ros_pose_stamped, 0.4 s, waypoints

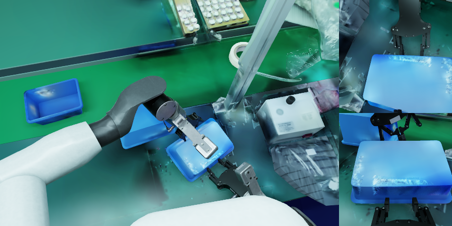R 265 -168 18, 83 38 -42, 41 -91 0, 43. L 385 -119 79, -5 -44 -90, -47 80 -37, 0. Camera 107 28 833, 43 -10 -90, -22 -97 0
right_pose: {position: {x: 0.2649, y: -0.1679, z: 0.0184}, orientation: {x: -0.822, y: -0.177, z: -0.528, w: 0.116}}
right_gripper: {position: 0.0433}
left_pose: {position: {x: 0.3855, y: -0.1190, z: 0.0793}, orientation: {x: 0.233, y: -0.945, z: 0.213, w: 0.078}}
left_gripper: {position: 0.0000}

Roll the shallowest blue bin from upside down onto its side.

right_pose: {position: {x: 0.2617, y: -0.1698, z: 0.0197}, orientation: {x: -0.821, y: -0.179, z: -0.530, w: 0.116}}
right_gripper: {position: 0.0444}
left_pose: {position: {x: 0.3669, y: -0.1267, z: 0.0979}, orientation: {x: 0.228, y: -0.946, z: 0.214, w: 0.086}}
